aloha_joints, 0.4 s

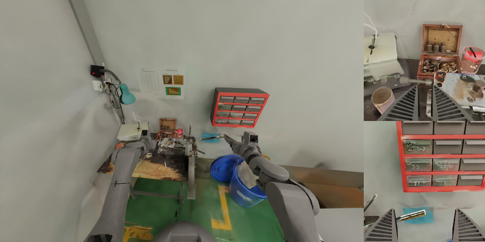R joints -77 3 8 -149 2 -50 0, 550 -309 319, 94 -12 -31, -13 -99 0, 100. L joints 53 1 -2 -122 0 64 -1, 644 246 194, 82 1 -57, 1 -100 0, 22. Base. Camera 57 27 757, 84 0 -54, 0 -100 1
[0.918, 0.018, -0.029, -2.129, -0.008, 1.123, -0.019, 0.18, -1.344, 0.045, 0.140, -2.596, 0.033, -0.868, -0.005, 0.83, 0.000, 0.000, 0.000]

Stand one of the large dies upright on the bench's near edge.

[0.918, 0.018, -0.029, -2.129, -0.007, 1.123, -0.019, 0.19, -1.345, 0.045, 0.141, -2.596, 0.034, -0.868, -0.005, 0.83, 0.020, -0.002, 0.000]
